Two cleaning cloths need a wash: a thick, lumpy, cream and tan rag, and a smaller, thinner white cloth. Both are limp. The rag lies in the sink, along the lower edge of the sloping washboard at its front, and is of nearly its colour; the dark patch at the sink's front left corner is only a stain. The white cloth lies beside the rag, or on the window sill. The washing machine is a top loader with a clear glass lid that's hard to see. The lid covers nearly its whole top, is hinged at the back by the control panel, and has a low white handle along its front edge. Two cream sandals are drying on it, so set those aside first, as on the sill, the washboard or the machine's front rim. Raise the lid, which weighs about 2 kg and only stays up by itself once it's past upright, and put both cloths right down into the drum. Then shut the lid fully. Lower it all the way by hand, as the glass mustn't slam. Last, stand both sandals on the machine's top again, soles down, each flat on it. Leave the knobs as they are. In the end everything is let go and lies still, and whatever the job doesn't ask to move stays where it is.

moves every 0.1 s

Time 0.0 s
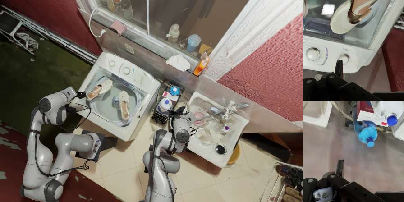C579 R548796293510587548402501519088e504753149 L374800330511589545403501523088e353753182

R489508505495496503500 L500507502498502502500
R477516511491493505500 L500515503495504504500
R471519517489491507500 L501520505494505504500
R473517516489492506500 L501517506494505504500
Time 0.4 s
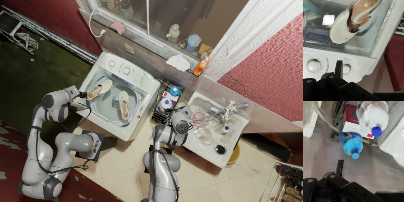C579 R540803297500593537400496509088e510745156 L374806331509592538404498528088e354749187

R474517512489492506500 L500516505495505504500
R473517513489492506500 L500517504494505504500
R473518514489491506500 L501517505495505504500
R474518514489491507500 L500516505495506504500
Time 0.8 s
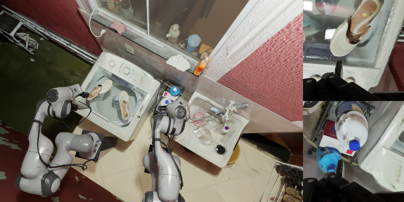C579 R528811302488597521401488498088e517736170 L375814332506595530407494536088e354743194

R474517514489492507500 L500516505495505504500
R474517514489492507500 L500517505494505504500
R472517513489491506500 L500517505494505505500
R473517512489491506500 L500517505494505504500
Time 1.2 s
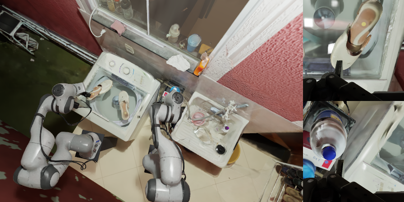C579 R517819307478597503403478488088e521729188 L375821334501598521410492543088e355737203

R473517511489492507500 L500516505495505504500
R472517510489492507500 L500517505495505504500
R472517508489491507500 L501517506495505504500
R471517507488491506500 L501517506494505504500
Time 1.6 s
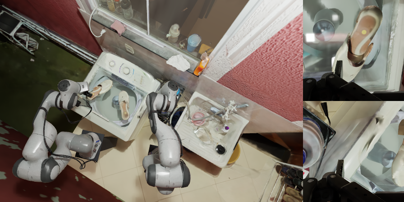C579 R505827310470594484408467481088e521727206 L375829335497599514414490551088e356733212

R471517506488491507500 L500517506494505504500
R471517506489491507500 L500517505494505505500
R471517504494497501500 L500517504495505505500
R472517502500501494500 L500516505495505504500
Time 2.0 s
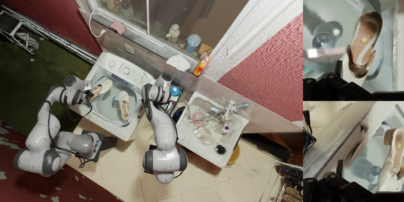C579 R493835312468590470411460478088e518727222 L375836337491599506419489558088e359729223

R470517498503502492500 L500517505495505504500
R470519496503503492500 L500517506494505504500
R473520497502503493500 L501517505494505505500
R472520497502502492500 L501516505495505505500
